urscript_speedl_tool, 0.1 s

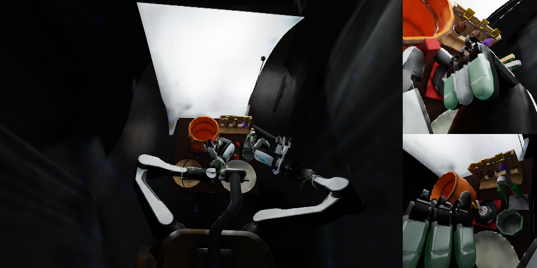R 289 1006 568, 18 63 76, 98 -15 -11, 94, tips 40 132 71, 42 10 78, 22 76 6, 35 73 -11, 48 73 -25. L 44 1115 605, -43 64 64, 86 6 51, 14, tips 32 -90 71, 31 -49 73, 20 -73 13, 36 -71 1, 49 -73 -16. Camera 1256, -2 86 51, 100 2 0

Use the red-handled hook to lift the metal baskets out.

speedl(in_tool([0.000, 0.000, 0.000, 0.00, 0.00, 0.00]), a=5) # right
rq_move(0) # right
set_thumb([0.000, 0.000, 0.000]) # right
set_index([0.000, 0.000, 0.000]) # right
set_middle([0.000, 0.000, 0.000]) # right
set_ring([0.000, 0.000, 0.000]) # right
set_little([0.000, 0.000, 0.000]) # right
speedl(in_tool([0.000, 0.000, 0.000, 0.00, 0.00, 0.00]), a=5) # left
rq_move(138) # left
set_thumb([-0.003, -0.057, 0.016]) # left
set_index([0.002, 0.059, 0.019]) # left
set_middle([0.000, 0.000, 0.000]) # left
set_ring([0.000, 0.000, 0.000]) # left
set_little([0.000, 0.000, 0.000]) # left
